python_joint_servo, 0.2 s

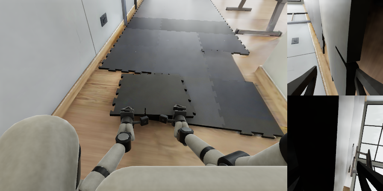R joints -3 2 -18 -55 -76 14 16, 600 -138 73, 94 -3 -34, 34 -1 94, 73. L joints 11 17 -22 -88 -76 20 1, 563 146 109, 93 1 -36, -36 1 -93, 53. Torso joints 15. Base. Camera 64 60 753, 70 0 -71, 0 -100 0
right.servo_j([-0.044, 0.040, -0.308, -0.952, -1.326, 0.248, 0.275])
right.gripper.move(0.073)
left.servo_j([0.191, 0.297, -0.388, -1.542, -1.333, 0.350, 0.015])
left.gripper.move(0.053)
torso.move(0.015)
base.move(0.000, 0.000, 0.000)

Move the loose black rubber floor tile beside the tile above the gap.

right.servo_j([-0.039, 0.028, -0.274, -0.974, -1.367, 0.235, 0.273])
right.gripper.move(0.074)
left.servo_j([0.176, 0.287, -0.389, -1.550, -1.335, 0.345, 0.025])
left.gripper.move(0.051)
